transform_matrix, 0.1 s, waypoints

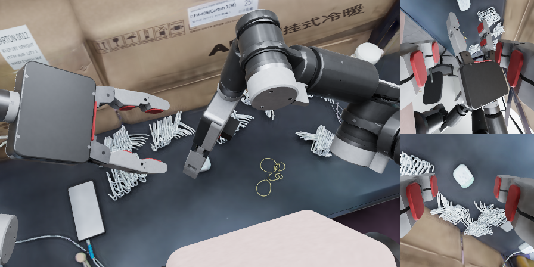R 367 -56 106, -1 18 -98, -70 70 13, 106. L 362 36 265, -10 -73 -68, 93 -32 20, 105. Camera 82 36 897, 38 -11 -92, -29 -96 0
right matrix: -0.712 -0.702 -0.005 0.367 -0.691 0.699 0.183 -0.056 -0.124 0.134 -0.983 0.106; gripper: 0.106
left matrix: 0.361 0.927 -0.104 0.362 0.607 -0.319 -0.728 0.036 -0.708 0.199 -0.678 0.265; gripper: 0.105

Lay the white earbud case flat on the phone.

right matrix: -0.477 -0.879 0.015 0.368 -0.862 0.472 0.183 -0.052 -0.168 0.075 -0.983 0.086
left matrix: 0.358 0.928 -0.102 0.362 0.605 -0.314 -0.732 0.035 -0.711 0.200 -0.674 0.265; gripper: 0.106
